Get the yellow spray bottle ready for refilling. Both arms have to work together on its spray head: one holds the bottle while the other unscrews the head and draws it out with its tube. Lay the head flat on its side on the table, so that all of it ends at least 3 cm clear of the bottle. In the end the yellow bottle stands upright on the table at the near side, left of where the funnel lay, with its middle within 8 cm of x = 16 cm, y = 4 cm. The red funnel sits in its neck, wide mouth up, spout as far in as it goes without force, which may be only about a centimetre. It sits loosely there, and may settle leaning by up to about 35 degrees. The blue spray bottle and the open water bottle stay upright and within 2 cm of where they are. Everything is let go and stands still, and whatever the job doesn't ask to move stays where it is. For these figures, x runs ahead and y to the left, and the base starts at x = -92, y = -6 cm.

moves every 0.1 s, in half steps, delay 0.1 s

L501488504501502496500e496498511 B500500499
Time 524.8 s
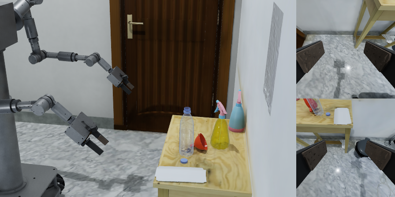C522 R455705611574566487484498401078e309669631 L476720821571570489483501401078e333670851 E500534

L502456512506506487500e485492539
R502498502 L491420508510514476500e469484573
L468400490512526469500e451470603
L428398453510538469500e438452622
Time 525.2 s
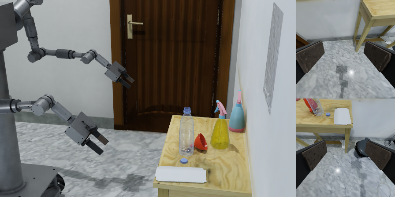C522 R455705611574566487484498401078e309669631 L474704819580558483472511405078e327666864 E500534

L379412413505546475500e429434630
L329432382497552484500e425418627
L290456373491554498500e427406618
L273468381485550507500e438402600
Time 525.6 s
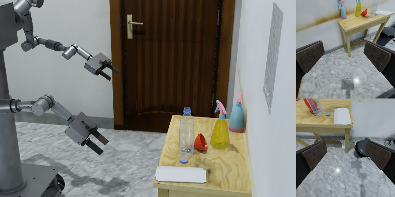C522 R455705611574566487484498401078e309669631 L440687795575546452440515421078e314652888 E500534

L283472399482542514500e446408580
L324478430485530515500e462426556
L393482462490518510500e478454533
L459498490497506505500e492482512
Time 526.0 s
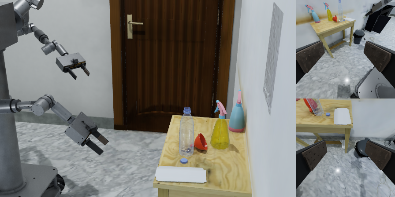C522 R455705611574566487484498401078e309669631 L403681778557545431423501437078e305637901 E500534

L494500499
hold
hold
hold
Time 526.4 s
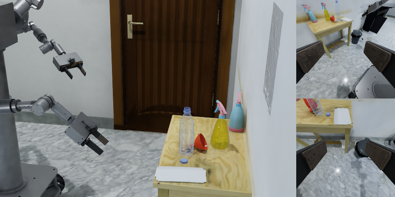C522 R455705611574566487484498401078e309669630 L403681778557545431423501437078e304635903 E500534

R499490504e498500498
R493468516502496498500e492500491
R486442531504490497500e485502485
R473422552504486497500e480502479
R458404575503480495500e472502473
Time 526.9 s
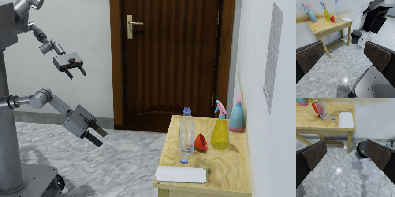C522 R452692618576565493491500400078e306669628 L402681778557545431423500437078e304635903 E500534

R439396595506474497500e467500468
R418394616504470499500e467498466
R395404630500466500500e465498464
R375414636498462502500e463496464
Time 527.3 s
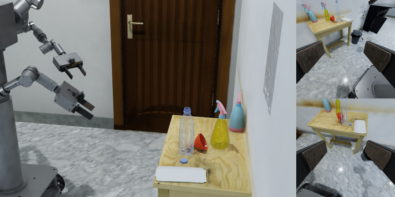C522 R435670643576564512514503401078e300669621 L402681778557545431423500437078e304635903 E500534

R358436631497460507500e465494466
R350448622495460505500e463494468
R353464604495462505500e466494472
R371476582495468507500e475494476
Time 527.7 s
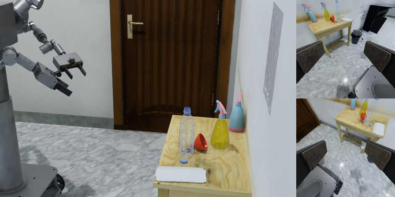C522 R403658670567568532542501409078e293668615 L402681778557545431423500437078e304635903 E500534

R399486556493476505500e485496485
R439492532496486503500e490498492
R480498510e495498497
hold
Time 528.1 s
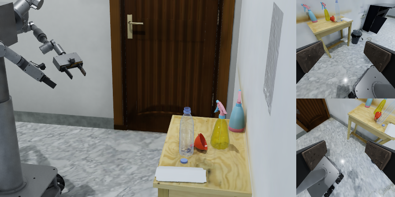C522 R389656678561570537552500415078e290667612 L402681778557545431423500437078e304635903 E500534

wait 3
B505500500
B510501500
B515501500
B518501500
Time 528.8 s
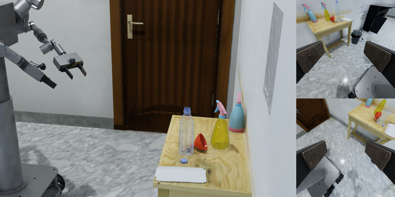C522 R390656677561570537552500415078e292667612 L404681778557545431423500437078e306635902 E500534

B518501500
B518501500
B518501500
B518501500
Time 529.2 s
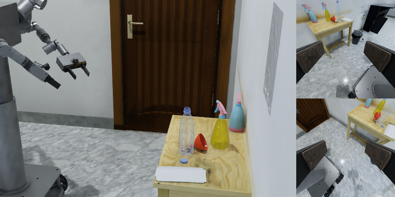C522 R395656676561570537552500415078e296667611 L409681777557545431423500437078e311635901 E500534

B519502500
B519502500
B519502500
B519501500
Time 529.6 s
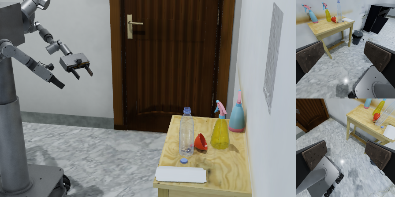C522 R400656676561570537552500415078e301667610 L414681776557545431423500437078e316635901 E500534

B518501500
B518501500
B518501500
B518502500
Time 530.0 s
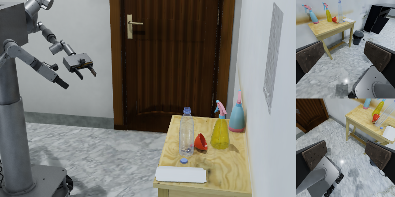C522 R405656675561570537552500415078e306667609 L419681776557545431423500437078e321635900 E500534

B518502500
B518502500
B519501500
B519501500
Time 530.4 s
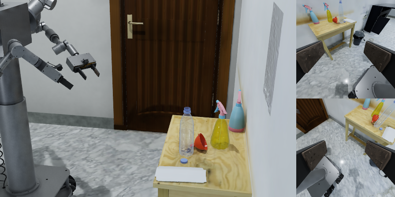C522 R410656674561570537552500415078e311667608 L424681775557545431423500437078e326635899 E500534

B519501500
B519501500
B518502500
B518502500
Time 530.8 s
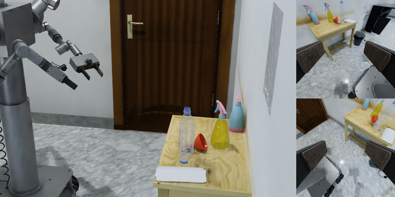C522 R415656673561570537552500415078e316667608 L429681774557545431423500437078e331635898 E500534

B518502500
B518501500
B518501500
B518501500
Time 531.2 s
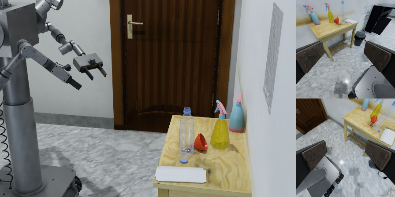C522 R420656673561570537552500415078e321667607 L434681773557545431423500437078e335635898 E500534

B519501500
B519502500
B519502500
B519502500
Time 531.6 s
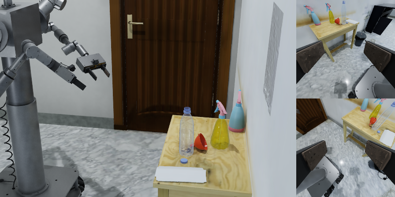C522 R425656672561570537552500415078e326667606 L439681773557545431423500437078e340635897 E500534

B518501500
B518501500
B518501500
B518501500
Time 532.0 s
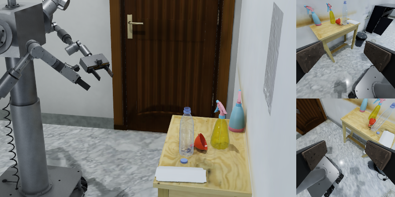C522 R430656671561570537552500415078e331667605 L443681772557545431423500437078e345635896 E500534

B518502500
B519502500
B519502500
B519501500
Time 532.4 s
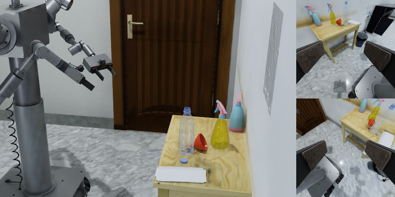C522 R435656671561570537552500415078e336667605 L448681771557545431423500437078e350635895 E500534

B519501500
B518501500
B518501500
B518502500
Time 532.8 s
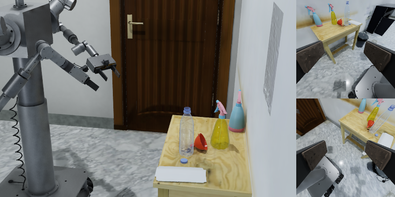C522 R440656670561570537552500415078e341667604 L453681770557545431423500437078e355635895 E500534

B518502500
B518502500
B518501500
B518501500
